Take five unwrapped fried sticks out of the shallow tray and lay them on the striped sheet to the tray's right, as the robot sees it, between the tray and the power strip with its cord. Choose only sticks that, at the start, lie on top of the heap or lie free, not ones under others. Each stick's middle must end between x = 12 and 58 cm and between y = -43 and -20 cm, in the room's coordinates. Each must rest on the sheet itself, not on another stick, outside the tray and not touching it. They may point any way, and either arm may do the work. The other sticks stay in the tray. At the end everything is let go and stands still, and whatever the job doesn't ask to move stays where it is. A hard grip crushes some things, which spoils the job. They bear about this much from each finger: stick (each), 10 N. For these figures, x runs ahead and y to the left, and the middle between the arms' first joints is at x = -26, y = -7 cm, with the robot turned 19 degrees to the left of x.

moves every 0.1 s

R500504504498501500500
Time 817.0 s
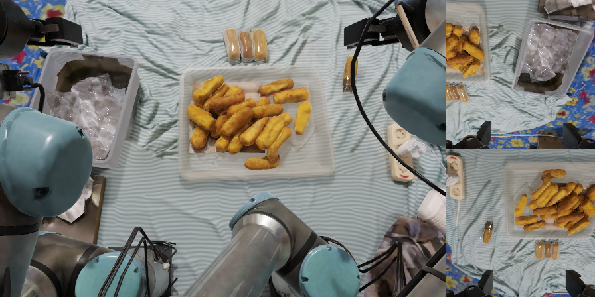C570 R566609340498588547400501495088 L432608335496586550400500493088

R499508507496503501500
R498528524486510502500
R496545540477517503500
R494568558466524504500
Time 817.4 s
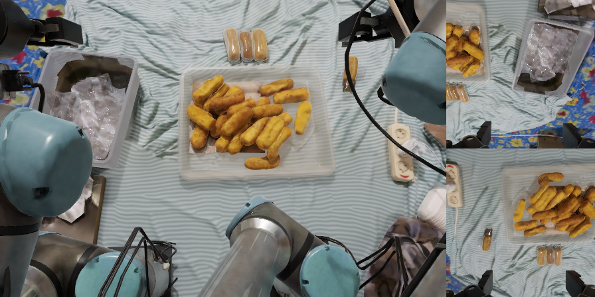C570 R566614344499593538400499501088 L432608335496586550400500493088

R491586572459529505500
R491599568461527504500
R491607559466523503500
R493611541476516501500
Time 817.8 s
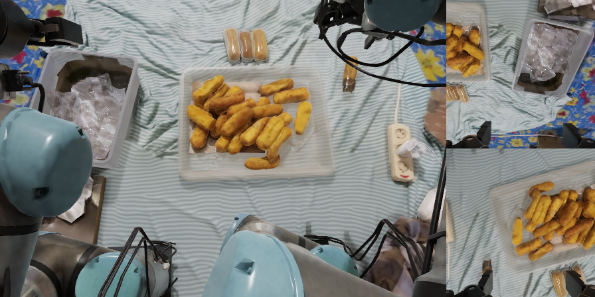C570 R564636360500600507403499524088 L432608335496586550400500493088

R495612525485510500500
R497612513492505500500
R498613505496503500500
R499613501
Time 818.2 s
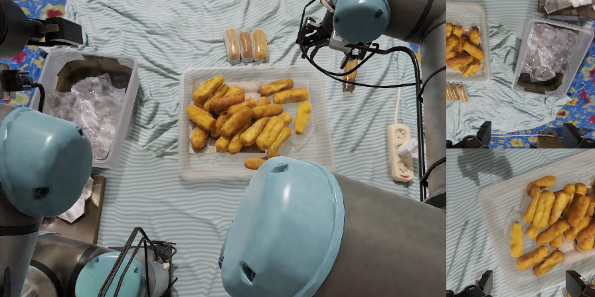C570 R563663365501600497405501530088 L432608335496586550400500493088

R499612500
R499612499
R499612498
R499605498
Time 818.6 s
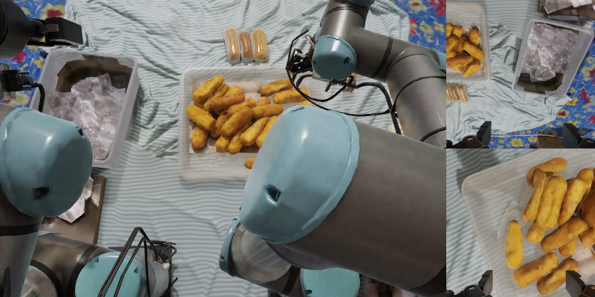C570 R563690365500600497405501530088 L432608335496586550400500493088

R499597498
R499575498
R499555498
R500534498
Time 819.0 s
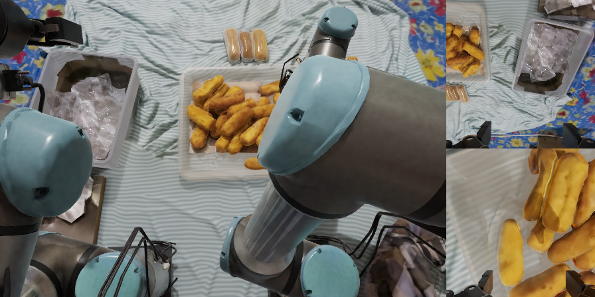C570 R563709365500600497405501530088 L432608335496586550400500493088

R500519499
R500510499
R500505500
R500503500
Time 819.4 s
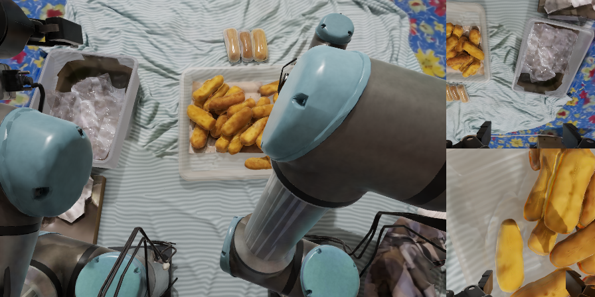C570 R563713365500600497405501530088 L432608335496586550400500493088

hold
hold
hold
hold
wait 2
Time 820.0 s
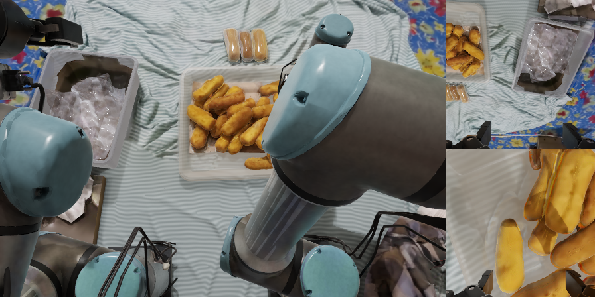C570 R563713365501600497405501530088 L432608335496586550400500493088

R502499498500499500489
R504499497500499500489
R508499495501499499489
R512498493
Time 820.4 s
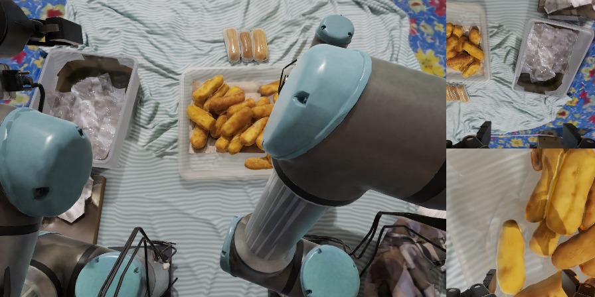C570 R564713364501600497405502530078 L432608335496586550400500493088

R515499492
R516500490502500498500
R515506491502500498479
R514512492502500499479
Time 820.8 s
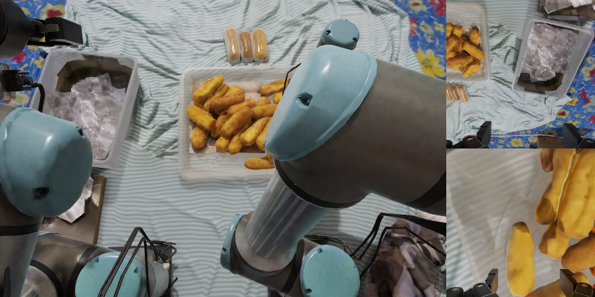C570 R567714362502600498405502530077 L432608335496586550400500493088

R510521495502500499479
R507529496
R504533498501500500489
R503535499
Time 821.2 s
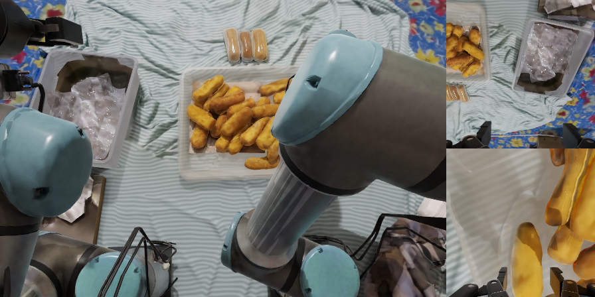C570 R569720361503600499405503530056 L432608335496586550400500493088

R502528499
R501522500
R501514500
R500508500
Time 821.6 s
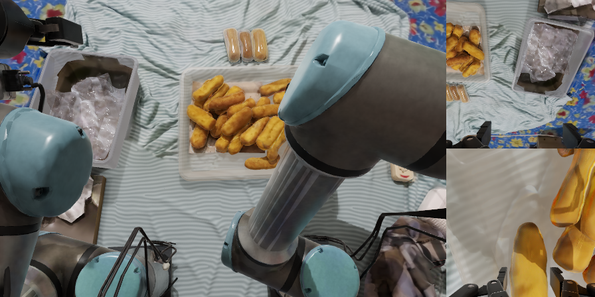C570 R570725361502600499405503530056 L432608335496586550400500493088

R500504500
hold
hold
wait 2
R500500500500500500492
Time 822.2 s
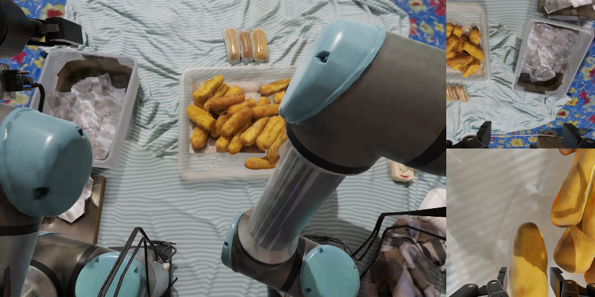C570 R569726361502600499405502530056 L432608335496586550400500493088

R500500500500500500492
R500500500500500500492
hold
hold
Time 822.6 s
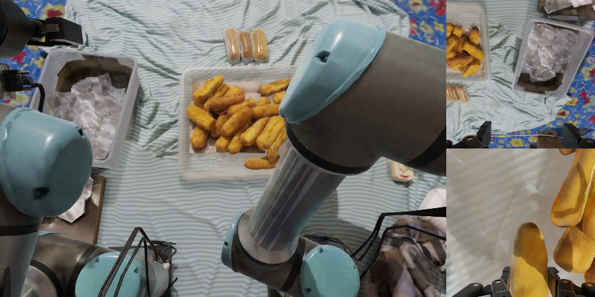C570 R569726361502600499405502530048 L432608335496586550400500493088

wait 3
R500495500
R500490500
R500474500
R500458501
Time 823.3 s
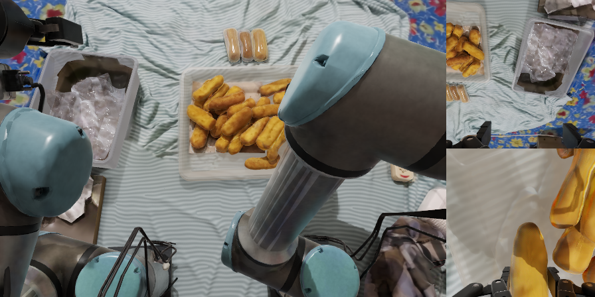C570 R569724361502600499405502530048 L432608335496586550400500493088

R499445502
R499437502
R499444501
R499454501
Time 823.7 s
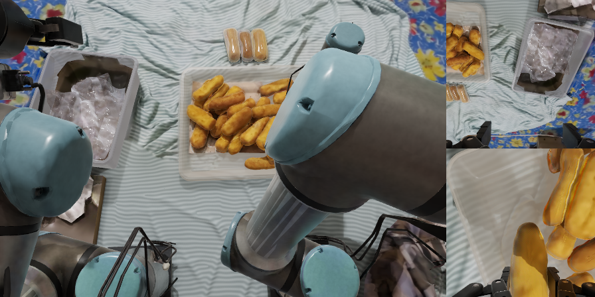C570 R569711361502600499405502530048 L432608335496586550400500493088

R499469501
R499481501
R499489501
R500494501
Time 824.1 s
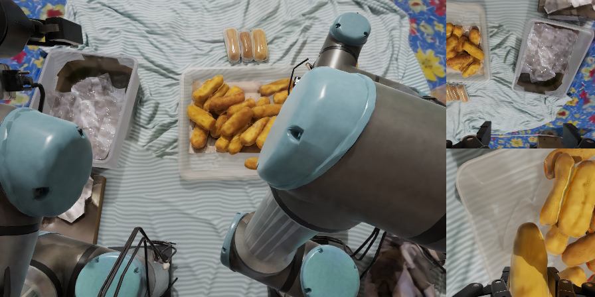C570 R569705361502600499405502530048 L432608335496586550400500493088

R500497501
hold
hold
hold
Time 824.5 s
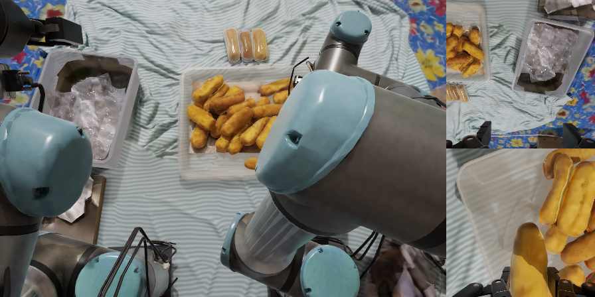C570 R569704361502600499405502530048 L432608335496586550400500493088

hold
R504499502
R508498504
R526497514
R543497524
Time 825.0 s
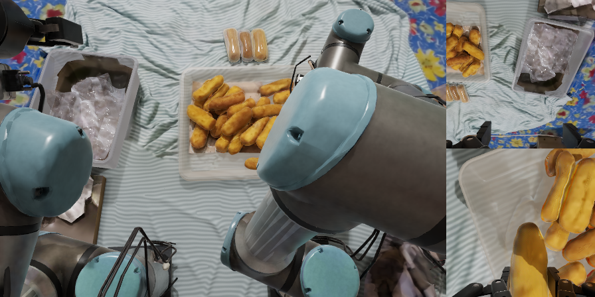C570 R571704363502600500405502530048 L432608335496586550400500493088

R565498536
R581499546
R593500552500500501500
R600500556
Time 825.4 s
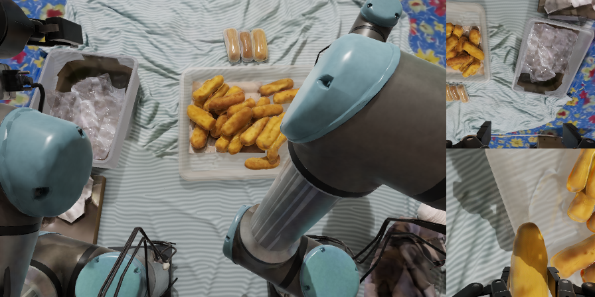C570 R588703373502600500405502530048 L432608335496586550400500493088

R603501558
R605501558500501502500
R604509558
R604516558
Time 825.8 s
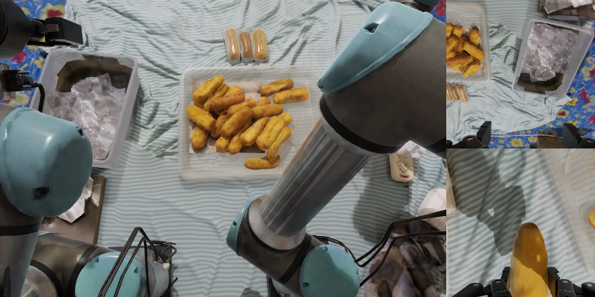C570 R613704388501600500405501530048 L432608335496586550400500493088

R592532551
R581546544
R558554531
R539558520
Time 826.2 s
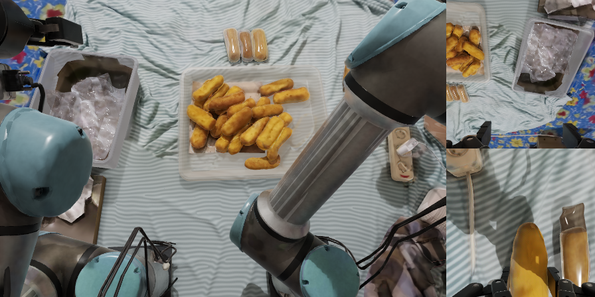C570 R632713400501600500405501531048 L432608335496586550400500493088

R523548512
R512537506
R506524502
R503514501
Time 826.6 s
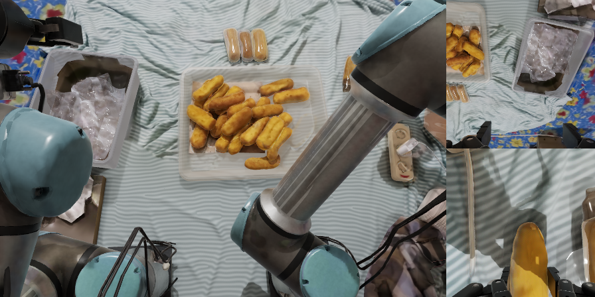C570 R636722402501600500405501531048 L432608335496586550400500493088

R501508500500500501508
R501504500500500501508
R500502499500500501508
R500501499500500501508
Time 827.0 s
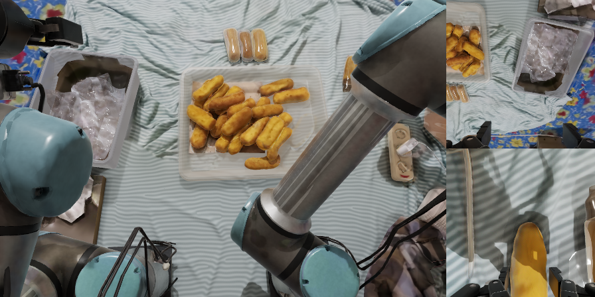C570 R637723402500600500405500531055 L432608335496586550400500493088

hold
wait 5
R500496500
R500491500
R499474500
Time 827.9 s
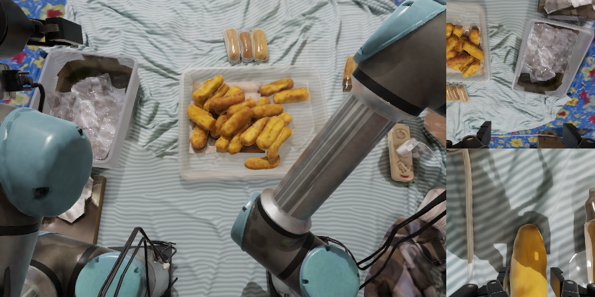C570 R636723401499600500405499531056 L432608335496586550400500493088

R499456501
R487444499500506499531
R475439496500511499531
R451450492500521498531
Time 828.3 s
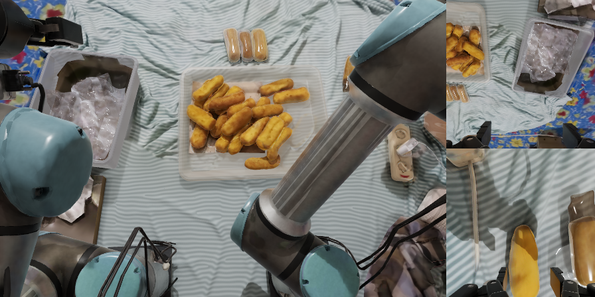C570 R634712401500600500406500534061 L432608335496586550400500493088

R430464487499530498531
R412478483499537498521
R401488481498542498507
R394493480498545498500
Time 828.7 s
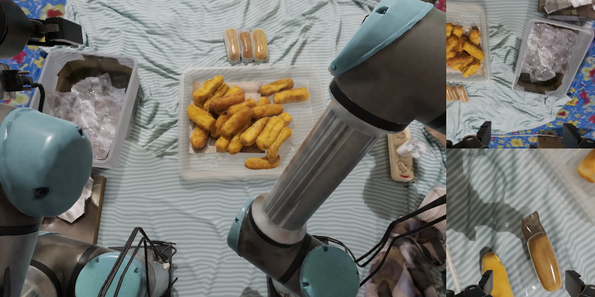C570 R615706398501600498419501559087 L432608335496586550400500493088

R391496479498546498500
R390500478498547498500
R389502478499547497500
R397512479499543497500
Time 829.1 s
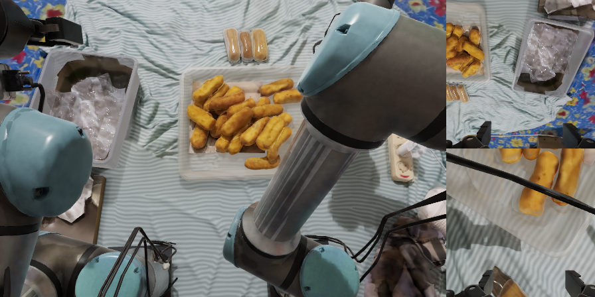C570 R589706392501600496448504585087 L432608335496586550400500493088

R406520481499540498500
R428521485499530498500
R449520489499522499500
R468514493500513499500
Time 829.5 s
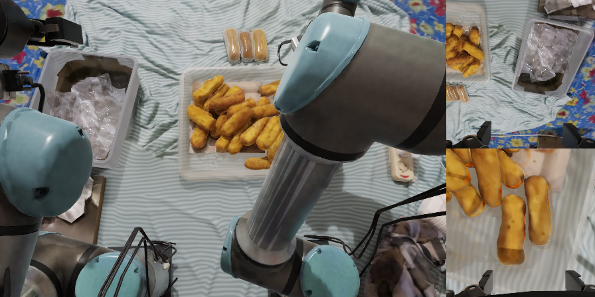C570 R570710388502600495473505596087 L432608335496586550400500493088

R482509496500508499500
R491506498500504500500
R495503499
R498501499
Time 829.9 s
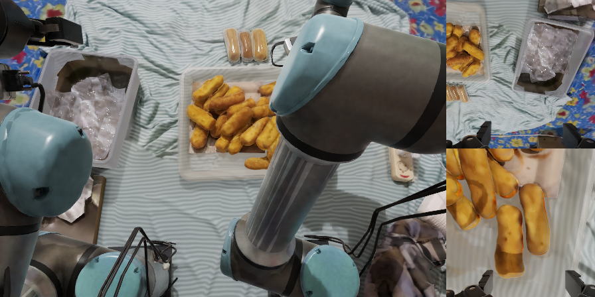C570 R567712388502600495478505597087 L432608335496586550400500493088

hold
hold
hold
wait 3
R501500498501499500490
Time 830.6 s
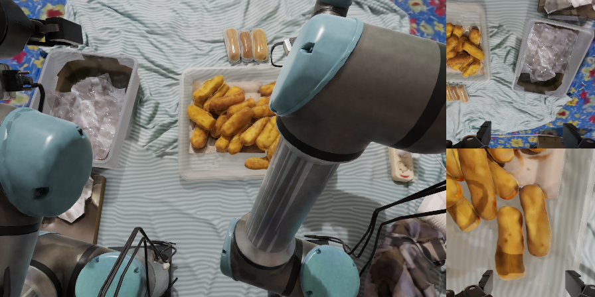C570 R567712387501600495478506597087 L432608335496586550400500493088

R503500496501499500490
R505500491503498500490
R507500487504498500490
R508500484505497501500
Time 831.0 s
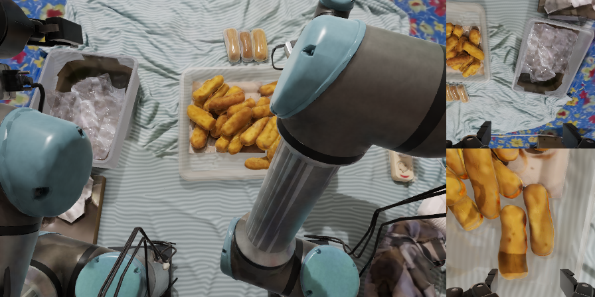C570 R568712386501600497477504597077 L432608335496586550400500493088

R509501482505497501500
R508507484505497501482
R508514485504497501482
R506523490503498500482
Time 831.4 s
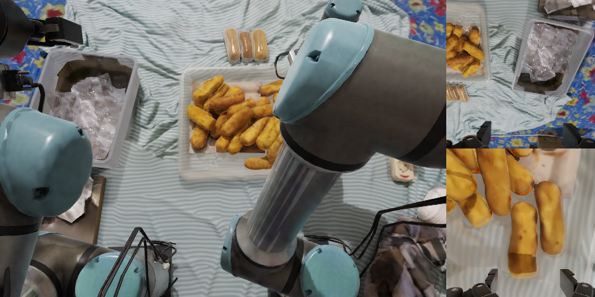C570 R570714382500600501474500597072 L432608335496586550400500493088

R504530494
R502535497501499500492
R501537498
R501530499
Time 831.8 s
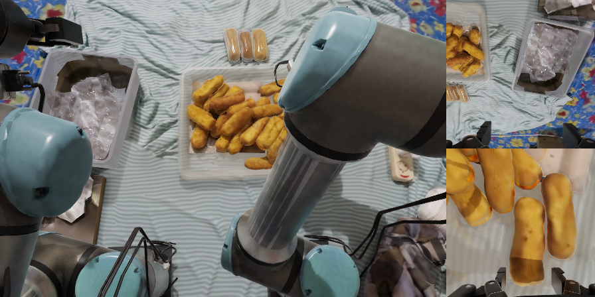C570 R570721381501600502473498596059 L432608335496586550400500493088

R501523500
R500515500
R500509500
R500505499
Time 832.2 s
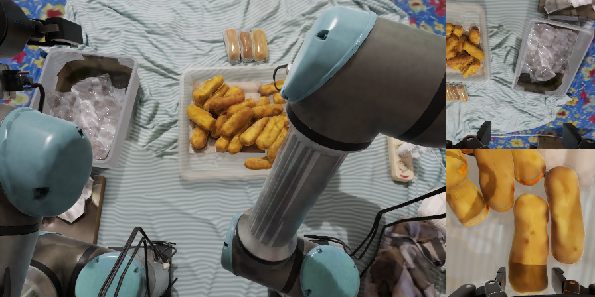C570 R570725381500600502473498596059 L432608335496586550400500493088

R500503499
R500502499
hold
hold
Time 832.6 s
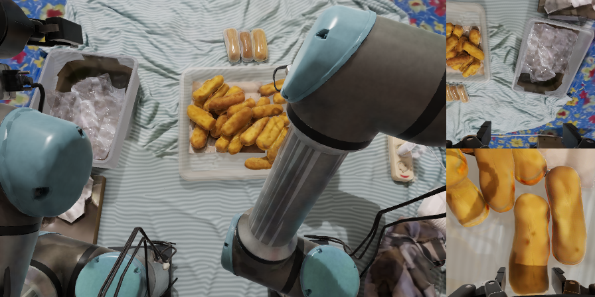C570 R570726381500600502473498596059 L432608335496586550400500493088

hold
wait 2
R501500500500500500489
R500500500500500500489
R500500500500500500489
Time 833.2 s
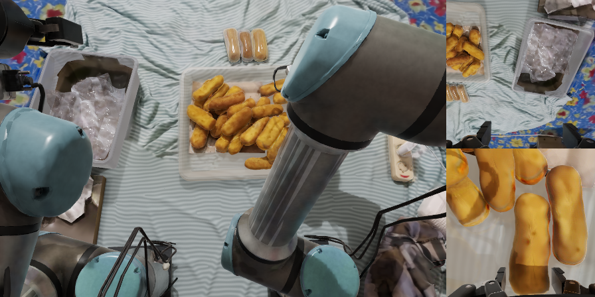C570 R570726380500600502473498596056 L432608335496586550400500493088

hold
hold
hold
hold
hold
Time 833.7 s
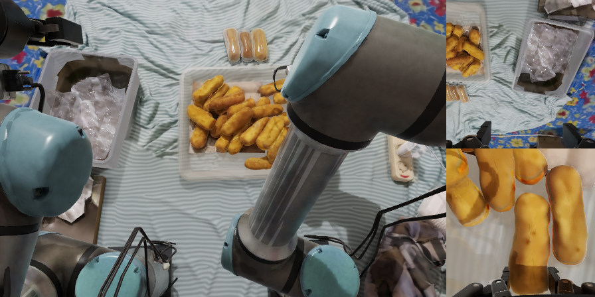C570 R570726380500600502473498596048 L432608335496586550400500493088

R500500500500500500511
R500500500500500500511
R500500500500500500505
R500500500500500500505
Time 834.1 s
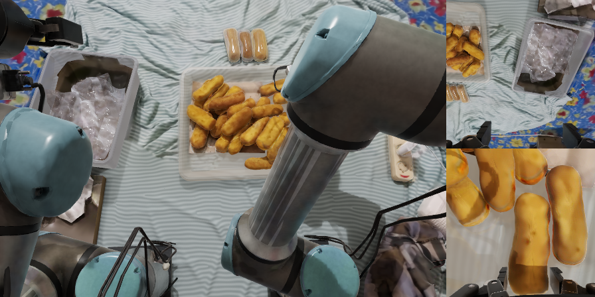C570 R570726380500600502473498596057 L432608335496586550400500493088

hold
R500500500500500500494
hold
hold
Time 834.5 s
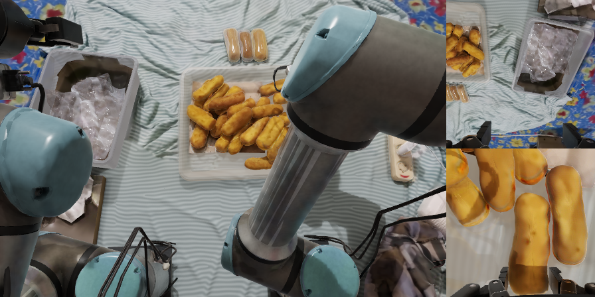C570 R570726380500600502473498596053 L432608335496586550400500493088

R500500500500500500495
R500500500500500500495
R500500500500500500495
hold
